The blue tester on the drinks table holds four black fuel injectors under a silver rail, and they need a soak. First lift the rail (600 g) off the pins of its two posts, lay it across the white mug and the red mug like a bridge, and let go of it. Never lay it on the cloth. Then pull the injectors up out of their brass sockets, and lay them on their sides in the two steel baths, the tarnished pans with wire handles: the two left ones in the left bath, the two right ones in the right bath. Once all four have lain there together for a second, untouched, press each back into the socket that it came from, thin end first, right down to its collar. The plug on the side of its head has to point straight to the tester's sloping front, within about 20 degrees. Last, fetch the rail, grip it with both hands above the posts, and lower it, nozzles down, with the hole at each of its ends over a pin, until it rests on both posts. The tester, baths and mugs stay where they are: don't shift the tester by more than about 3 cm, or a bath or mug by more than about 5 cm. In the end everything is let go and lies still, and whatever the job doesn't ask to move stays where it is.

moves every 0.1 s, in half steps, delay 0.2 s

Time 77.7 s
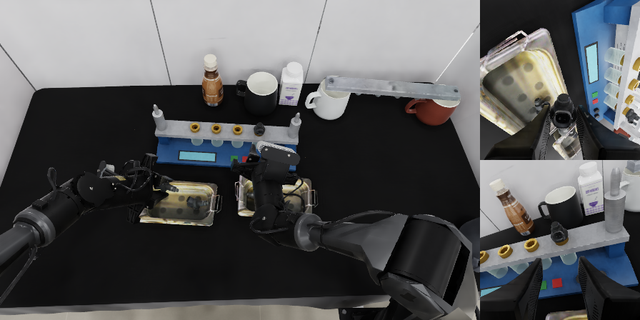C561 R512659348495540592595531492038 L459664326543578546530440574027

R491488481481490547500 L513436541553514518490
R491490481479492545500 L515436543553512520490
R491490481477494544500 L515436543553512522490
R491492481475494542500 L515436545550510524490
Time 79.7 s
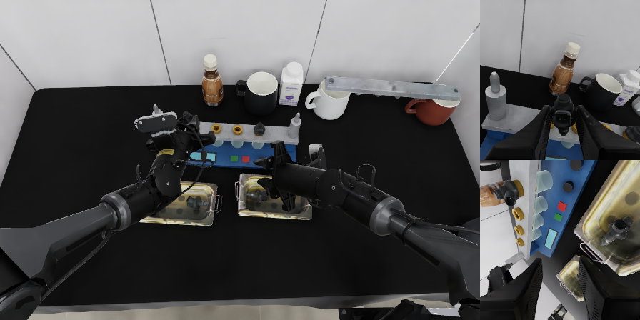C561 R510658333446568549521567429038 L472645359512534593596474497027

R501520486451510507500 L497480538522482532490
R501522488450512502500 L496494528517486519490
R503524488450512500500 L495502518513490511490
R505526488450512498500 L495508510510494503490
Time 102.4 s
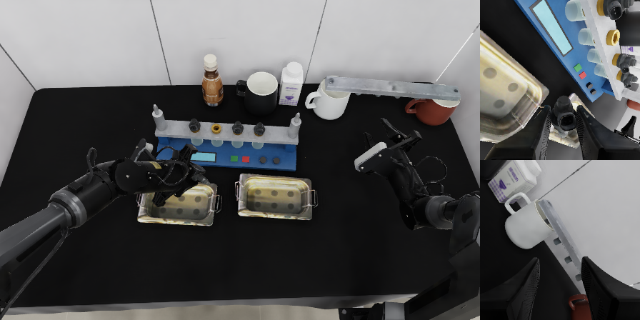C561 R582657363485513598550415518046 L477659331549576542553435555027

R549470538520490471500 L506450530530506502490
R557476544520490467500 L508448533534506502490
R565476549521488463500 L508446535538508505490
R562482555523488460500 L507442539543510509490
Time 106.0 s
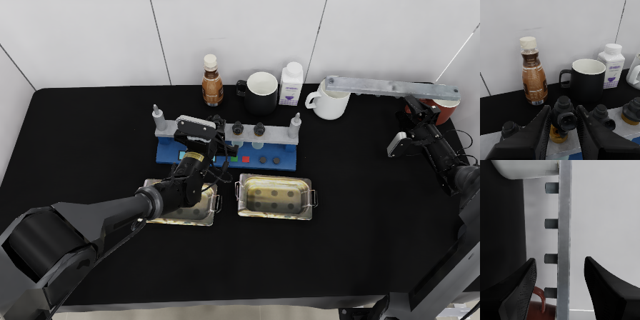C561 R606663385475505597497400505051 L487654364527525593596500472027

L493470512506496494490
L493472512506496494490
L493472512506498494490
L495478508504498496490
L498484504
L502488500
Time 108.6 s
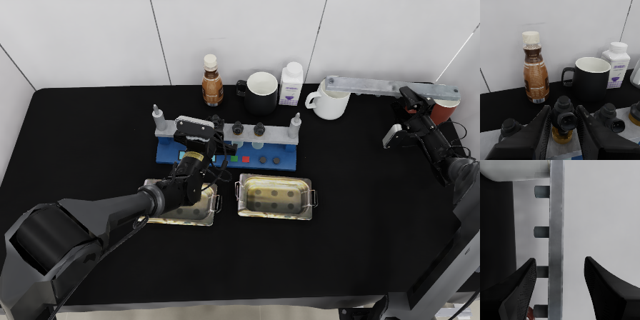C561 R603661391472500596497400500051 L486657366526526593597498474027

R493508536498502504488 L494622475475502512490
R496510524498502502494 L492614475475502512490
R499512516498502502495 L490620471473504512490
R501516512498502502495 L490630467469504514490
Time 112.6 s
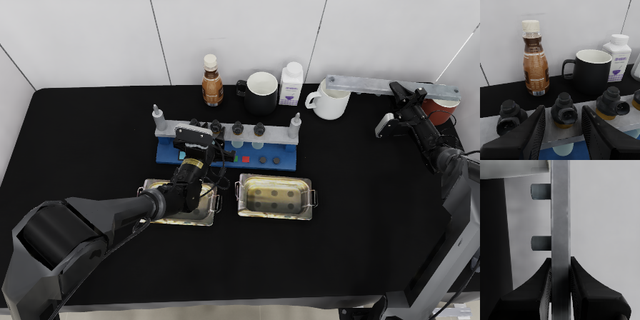C561 R601661399472499596500400499017 L485661364526525593596498473038

R494400498520496495490 L489484463
R494402498520496495490 L490484469
R494406498521496493490 L492486473
R494412498519496493490 L493488479
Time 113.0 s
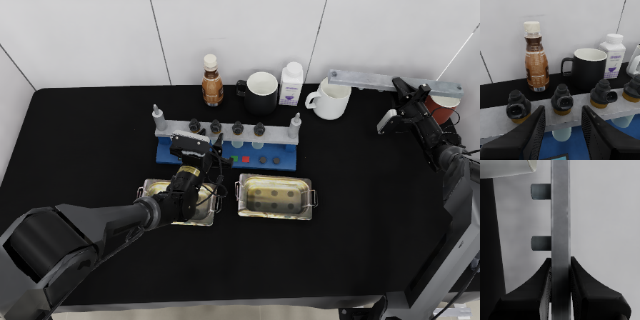C561 R601657399473497596502400497017 L484660359527526593596498473038

R494412498513496493490 L495490486
R494410496506498494490 L497492492
R494408496502498494490 L496492496
R494408496502498494490 L498492496
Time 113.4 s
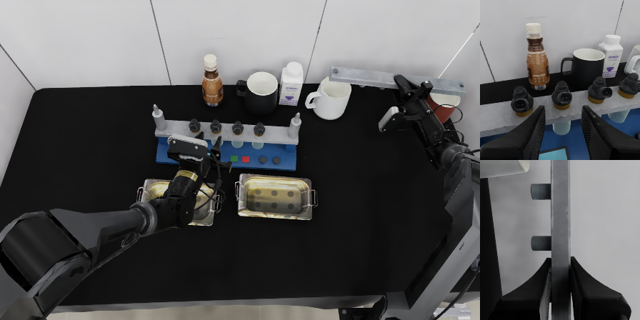C561 R601655399473498596502400499017 L483659356527525593596498473038

R492416495508496495490 L498492496
R492424497512496495490 L498492496
R494426498516496495490 L498494496
R494426498517496493490 L498496498
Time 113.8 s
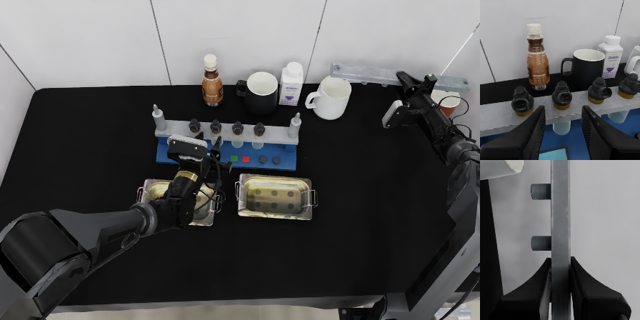C561 R601653399474505596503400506017 L483659356526525593596498473038

R494426498517496493490
R494424500519496493490
R496434500516498495490
R496454498512498497490
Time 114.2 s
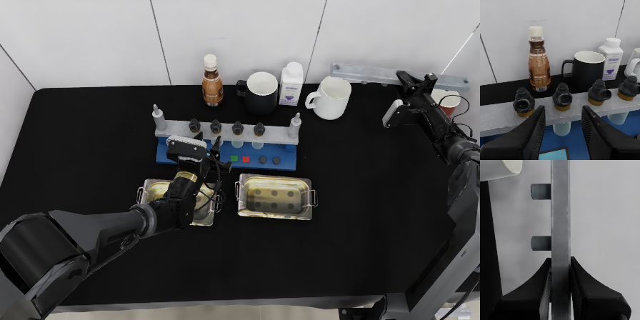C561 R601650399473504596502400505017 L483658356526524594596498474038

R496478498506498498490
R500496500
R502504500
R502504500
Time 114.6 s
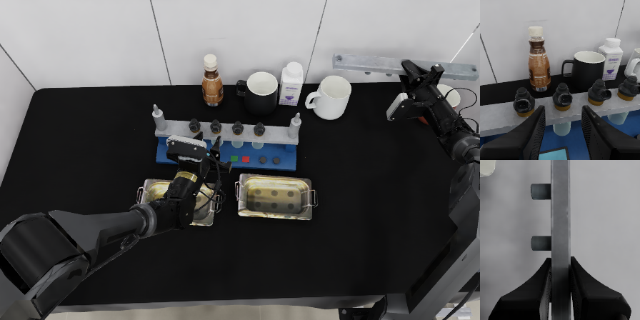C561 R600643399472498596500400498017 L483658356526524594596498474038

R502504500
R483484487504510502490 L496494494497500490500
R466464474508518503490 L493488487496498478500
R456450465512522503490 L491486483494498470500
R443452460510520501490 L491484483494498468500
R439460456508518501490 L489482485496498468500
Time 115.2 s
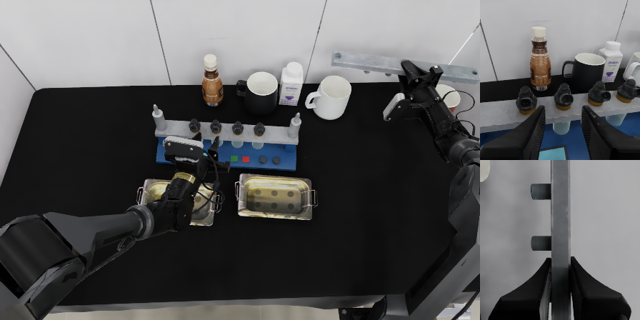C561 R598640396477496597501400496017 L482657355526524594596491475038

R435472453504518500490 L487480487496498468500
R456488469500512500490 L490486493498498478500
R452494471500508500490 L488486495498498478500
R440494468 L484486495498498476500
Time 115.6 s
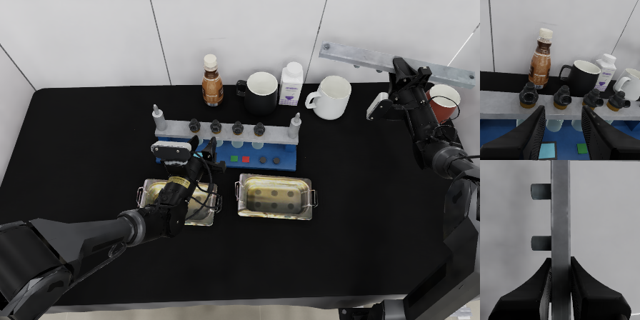C561 R587632390487491599500400491017 L480654352528521594594473478038

R431494461498504498490 L480484493496498470500
R444494472 L486486495498498478500
R440496474 L484486497498498478505
R432498473 L482484497498498476505
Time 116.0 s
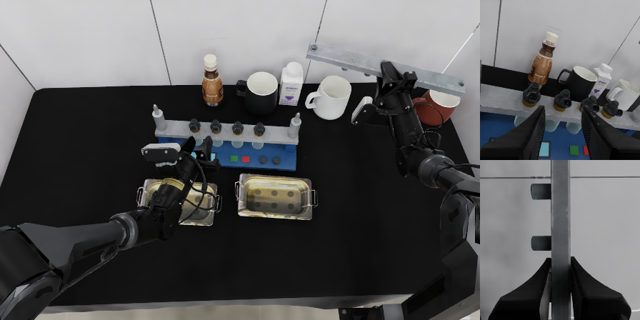C561 R579630384491491599500400491017 L478652350529519594590460480038

R422500468 L478482496496496470500
R440500476 L484488499498498478500
R437500478498494496490 L484488501498498478500
R429500477498492496490 L482486499498498476500
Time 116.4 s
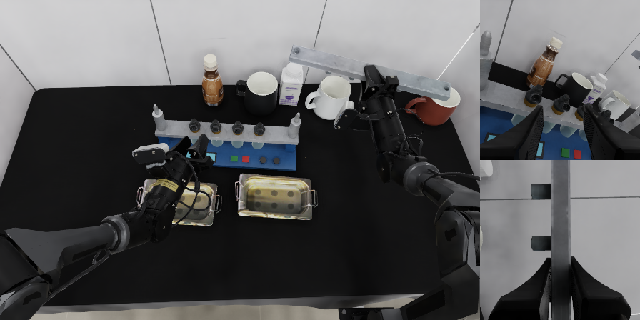C561 R568628380491491599500400491017 L475649349530517594583447483042

R418502474498492496490 L478484498496496470500
R433502479498492496490 L484488499498498478500
R433504481498492494490 L484488501498498478500
R427504481498490496490 L482486501498498476500
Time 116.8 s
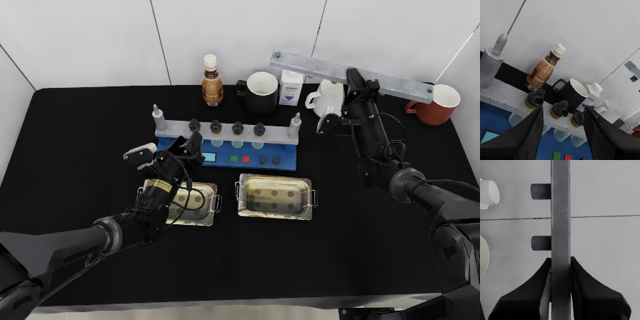C561 R557628377489492599500400492017 L472647349529514595575436486042

R415504478498490496490 L478484502496496472500
R433504481498490496490 L484488503497498480500
R431502483498490494490 L484490503498498478505
R425502485498490494490 L484490503498498476505
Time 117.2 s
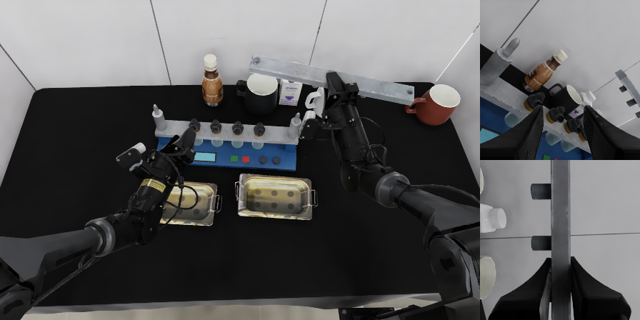C561 R546628374485493599500400493017 L469645349529512595566425489042

R413502484498490494490 L480486503496498470500
R431498487500490496490 L486490503497498480500
R428500491500490494490 L486490505497500480500
R420504492500490494490 L485490507498500476500
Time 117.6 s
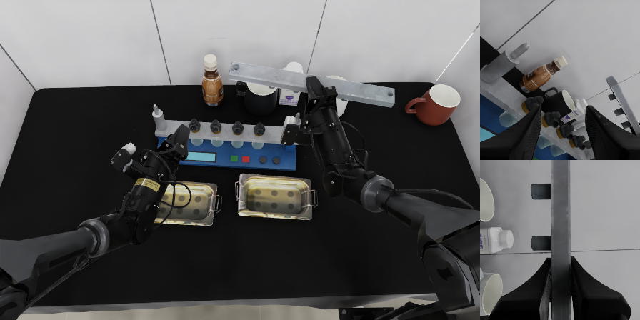C561 R535628371482495598500400495017 L467643349528510595555417492046

R408506491498490494490 L483488507498498470500
R426510493498490494490 L488492505498498478500
R424512495498490494490 L488492505497500480500
R416512496496492494490 L487492507498500476500
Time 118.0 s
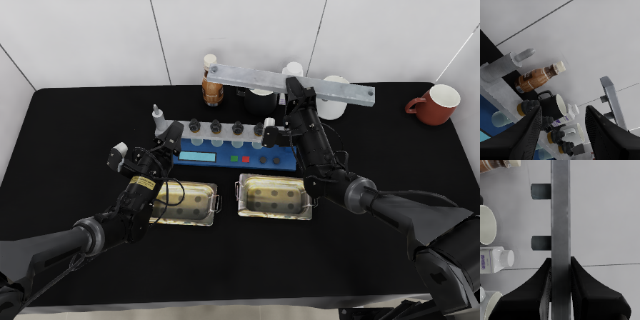C561 R524627369478495598500400495017 L464642350528507596542410494046

R406512497496492494490 L487492509496500472500
R424510495498492494490 L489494507497500480500
R424512495498490494490 L493496508497502480500
R418514496496490496490 L495494510498502476500
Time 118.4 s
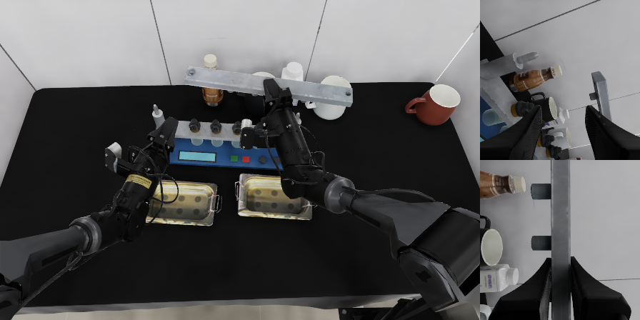C561 R513628368476497597501400497017 L462641350528505596529404496046

R410512500496490498490 L493494512496502472500
R422512496498490496490 L495496512497502480500
R432522495501490492490 L499498514496502476505
R442528496503490490490 L501498518496504474505
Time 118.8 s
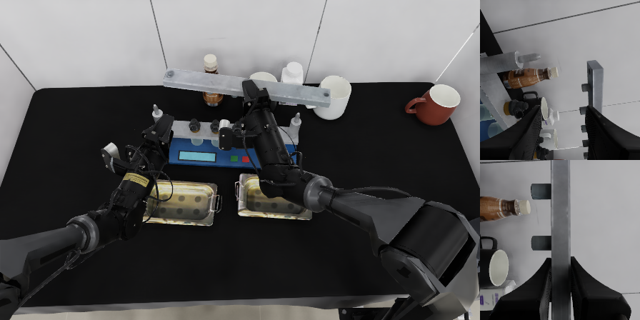C561 R502629368475499597503400500017 L461640351528503596516401498046

R448528498505490490490 L503500520494504472500
R460528497507490492490 L503500516497504482500
R472524498506492494490 L501500512499502492500
R480518499508494495490 L501502508
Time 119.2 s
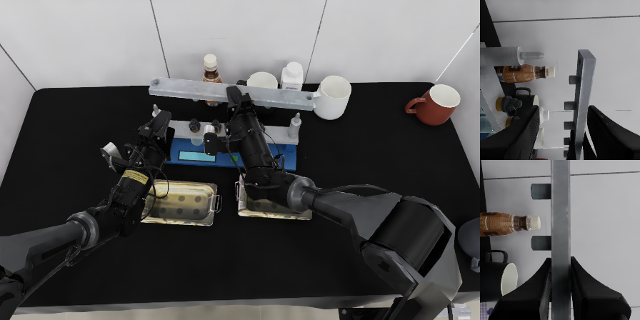C561 R495634368472502596501400502017 L461639353529501596501400501050

R482516497506494494490 L501502508
R482518495506492494490 L501502508
R482514493506492494490 L501502508
R482518493506492494490 L502502506
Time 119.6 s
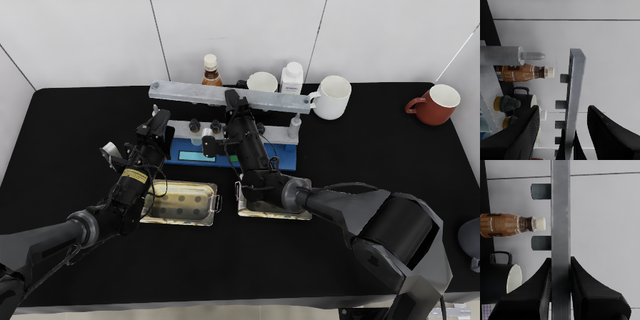C561 R494636369473501596501400501017 L461639353529501596498400501050

R482520493507492492490
R482518493505492492490
R482514493505492492490
R482510493504492494490
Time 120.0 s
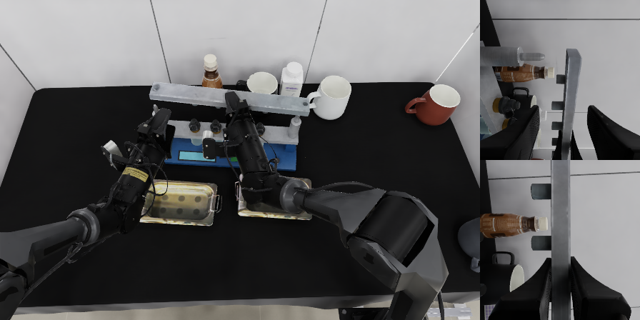C561 R494638369473500596502400501017 L461639354530501595499400501050

R482508493504492494490
R482506493504492494490
R482506493505492492490
R484506495504492494490
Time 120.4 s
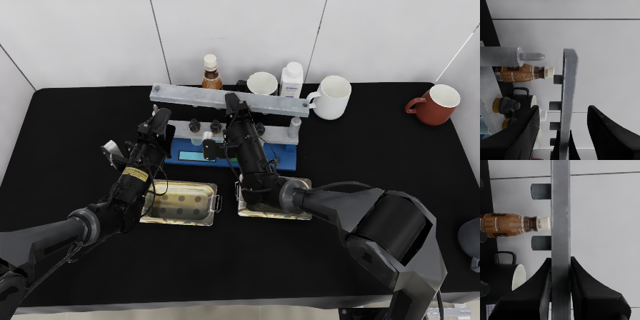C561 R494639369473501596501400501017 L461639354530501595499400501050

R488504495502494496490
R494502498
hold
hold
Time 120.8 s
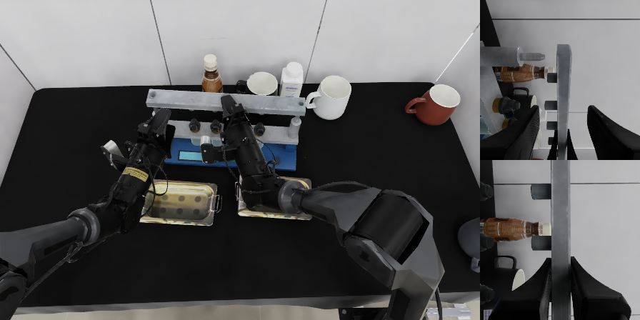C561 R492640368469500595499400499017 L461639354530501595499400501050

hold
L507502511
L514504523500498500500
L518504535
L517502537
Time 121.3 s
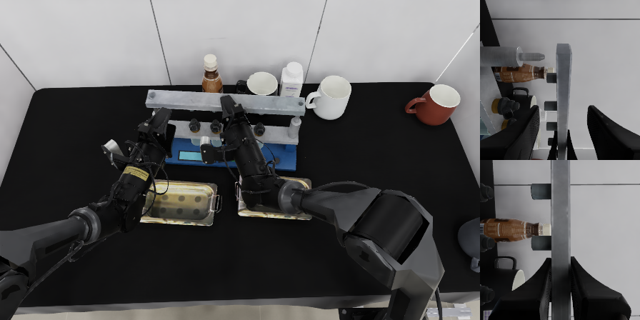C561 R492640368469500595499400499017 L462639355530500595499400501050

L512502527
L508502525
L506502523
L506502523
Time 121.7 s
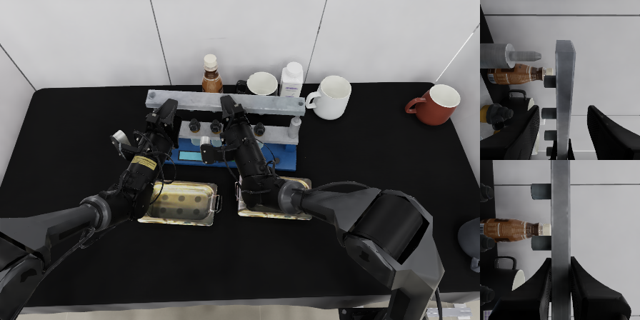C561 R492640368469500595499400499017 L465639361530500595498400500050

L503502516
L501502514500498500489
L501500514500498500489
L501498516500498500494
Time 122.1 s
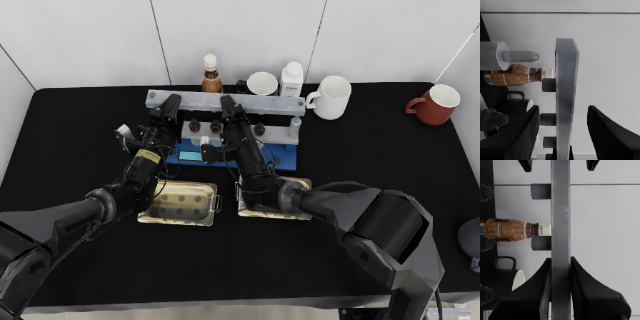C561 R492640368469500595499400499017 L466639364530500595498400501048

L501496514
L499498512498498502495
L499500510498498502495
L500502506
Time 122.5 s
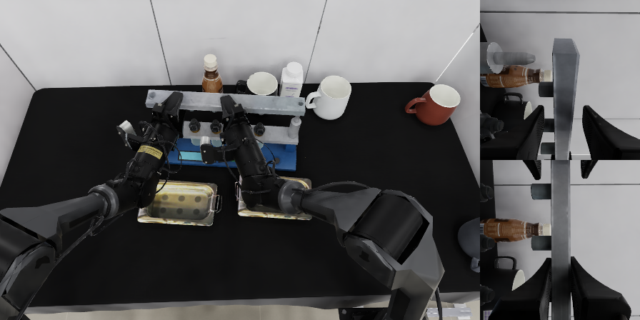C561 R492640368469500595499400499017 L467639367530499596498400500039

L498502502
L498502502
L496502502
L496502500
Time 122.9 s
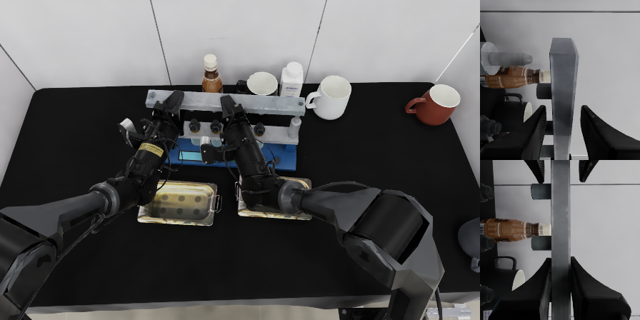C561 R492640368469500595499400499017 L467639367530500596498400501036

L496502500500498500495
L498502500500500500495
hold
hold
hold
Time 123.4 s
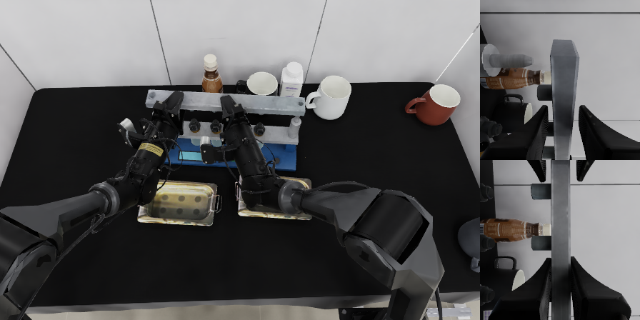C561 R492640368469500595499400499017 L467639368529500596499400501032

hold
L500500500500500500468
L500502500500500500468
L500502500500500500483
L500500498500500500483
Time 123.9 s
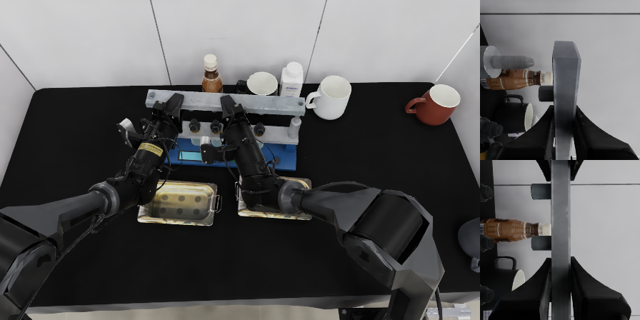C561 R492640368469500595499400499017 L466639368529500596499400501017

L500500500500500500483
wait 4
L500502500
R498504500 L498504500
R498510500 L498510500
R500516500 L500518500
R500522500 L500524498
R500526500 L500526498
R500528500 L500528500
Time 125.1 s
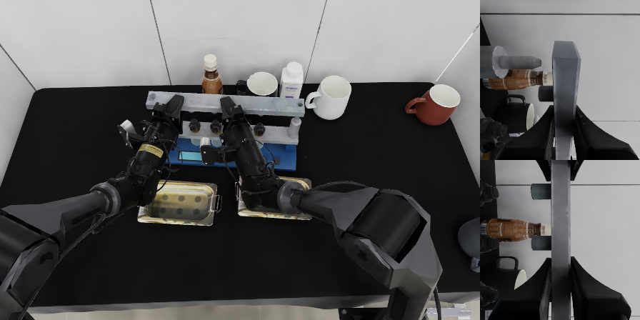C561 R492642368469500595498400500017 L466641368529501596498400501017

R500530502 L500530500
R500530502 L500528500
R500530500 L500528500
R502532500498500500490 L500524498
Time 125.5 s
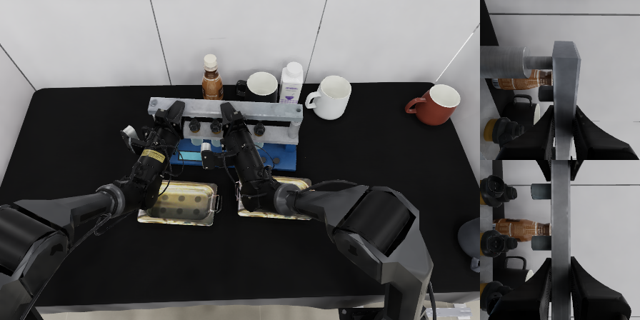C561 R491647368469500595498400500017 L466646368529501596498400501017

R502534500496500498490 L500518498
R502532500494500498490 L500512498500500502490
R502530498494500496490 L500506498
R502534498492500495490 L502508498
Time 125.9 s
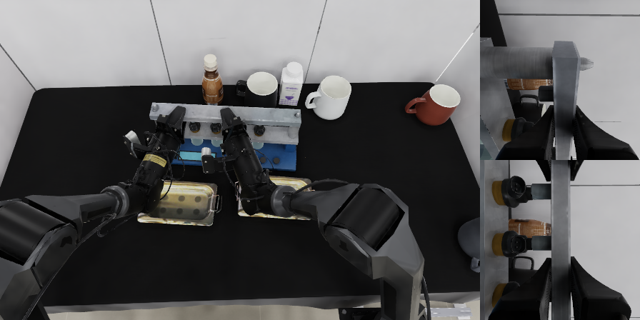C561 R491651368469501595498400500017 L466650368529501596498400502017

R502538498490500495490 L502508498498500502490
R502544496488500493490 L500510498
R502548496488500493490 L502510498
R502548496488500493490 L502508498
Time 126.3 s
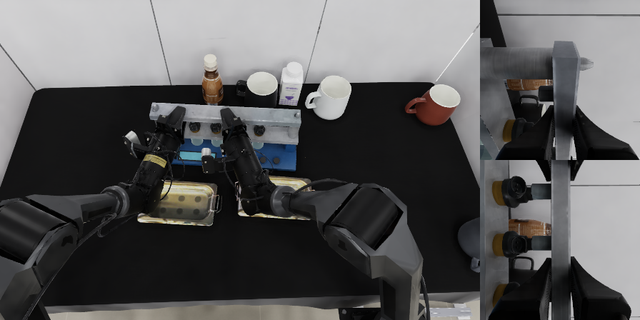C561 R491651368469500595498400500017 L466650368528501596498400501017

R502546498488500493490 L500506498
R504546498488500493490 L502506498
R504546496488500493490 L502506498
R502546496488500493490 L502506498
R502546496488500493490 L502504498
R502544496488500493490 L502504498
R504542498488500493490 L502504498
R504540498490500493490 L502504498
R502538498490500493490 L502504498
R500536496490500495490 L502504500
R500534496490500495490 L502504498
R502534498490500493490 L502504498
R502534498490500493490 L502504500
R502534498490500493490 L502504500
R502534498490500493490 L502504498
R502534498490500493490
R500512500498500498527 L502500500502500500527
R500490502504500502527 L502496500504500498527
R500490500504500502521 L500496500504500498520
R502494502502500502505 L496486504508500495500
R505496488 L489482491508498495500
R510496475 L483478479508498495500
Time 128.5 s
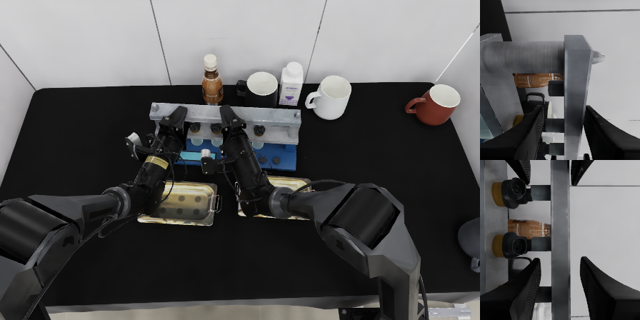C561 R491651367469498595498400498042 L467653367529504595501400504042

R517498455496500500500 L479474458508498495500
R520492447 L478476448508498495500
R520484451 L479476454511498493500
R513470457504500506500 L479470462511498493500
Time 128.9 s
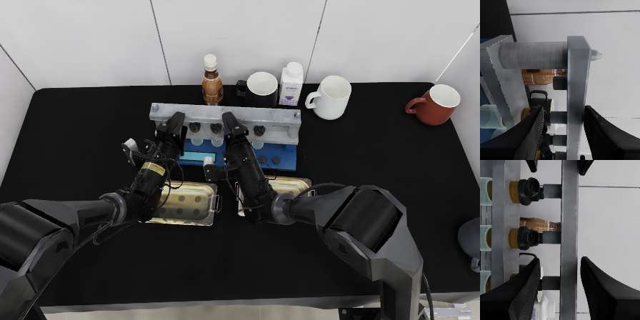C561 R493654363469501595496400499043 L465653362530506595502400506042

R509466463504500506500 L480460471513498491500
R506464468504500506500 L484456477513498491500
R506464474504500506500 L487458481513498491500
R506468478504500506500 L487460485513496491500
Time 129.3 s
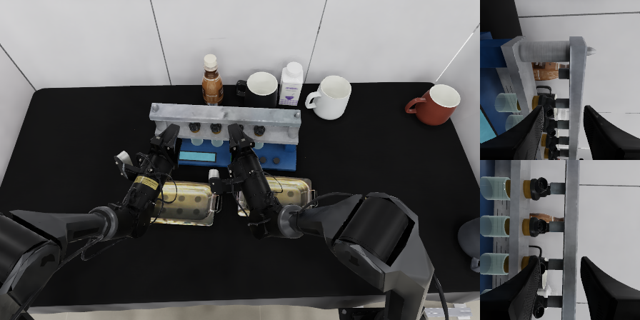C561 R496654356469502595495400501043 L463654354530507595503400507042

R503468480504498504500 L487462487513496491500
R503470480504498504500 L487464487513496491500
R503470480504500504500 L487464487513498491500
R503470482504500504500 L489464489513498493500
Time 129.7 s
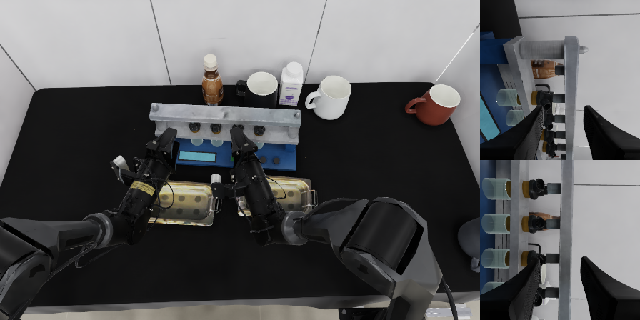C561 R497652352469502595496400501043 L462652351530507595502400507042

R501472488504500504500 L490464495513498493500
R498472494504500504500 L492466501513498493500
R498474496504498504500 L494468504513498493500
R498474498504498504500 L494468504511498493500
